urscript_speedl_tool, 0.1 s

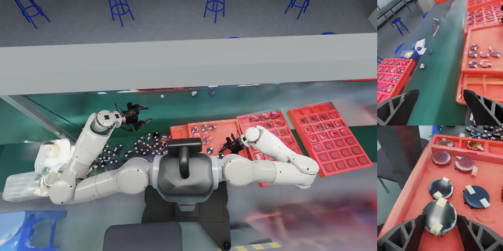R 210 1150 391, -66 71 -24, -35 -1 94, 38. L -223 904 541, 67 57 48, 34 34 -88, 57. Camera 1253, 0 89 46, 100 0 0

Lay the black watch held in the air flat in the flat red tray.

speedl(in_tool([0.004, 0.002, -0.003, 0.00, 0.00, 0.00]), a=5) # right
rq_move(255) # right
speedl(in_tool([0.000, 0.000, 0.000, 0.00, 0.00, 0.00]), a=5) # left
rq_move(74) # left
